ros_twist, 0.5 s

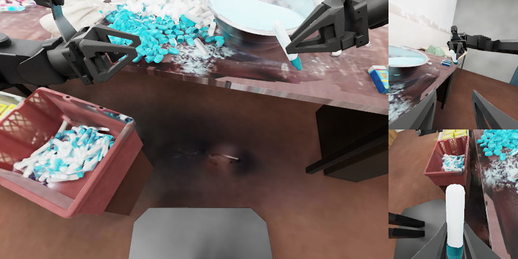R 521 -160 178, -1 81 -59, 95 -19 -27, 19. L 502 137 189, 12 -99 12, -97 -9 21, 48. Base. Camera 220 24 384, 49 0 -87, 0 -100 0

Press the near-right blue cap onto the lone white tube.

right_twist: {linear: {x: -0.017, y: -0.115, z: -0.002}, angular: {x: -0.44, y: -0.01, z: -0.04}}
right_gripper: {position: 0.000}
left_twist: {linear: {x: 0.000, y: 0.000, z: 0.000}, angular: {x: 0.00, y: 0.00, z: 0.00}}
left_gripper: {position: 0.048}
cmd_vel: {linear: {x: 0.000, y: 0.000}, angular: {z: 0.000}}
